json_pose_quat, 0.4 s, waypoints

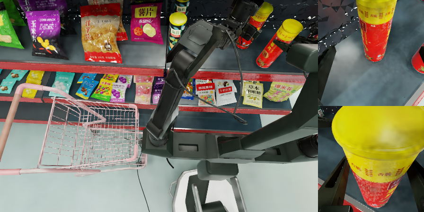R 356 -143 174, 84 45 -30, 47 -88 -1, 66. L 412 0 191, 71 -60 -38, -66 -75 -5, 105. Camera -204 308 693, 41 4 -91, 7 -100 -1
{"right": {"position": [0.356, -0.143, 0.174], "rotation": [0.149, -0.781, -0.194, -0.575], "gripper": 0.066}, "left": {"position": [0.412, 0.000, 0.191], "rotation": [0.180, 0.771, -0.306, 0.529], "gripper": 0.105}}

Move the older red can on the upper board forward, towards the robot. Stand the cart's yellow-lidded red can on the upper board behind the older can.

{"right": {"position": [0.357, -0.091, 0.174], "rotation": [0.186, -0.768, -0.242, -0.563], "gripper": 0.026}, "left": {"position": [0.365, 0.039, 0.211], "rotation": [0.183, 0.767, -0.305, 0.534], "gripper": 0.106}}
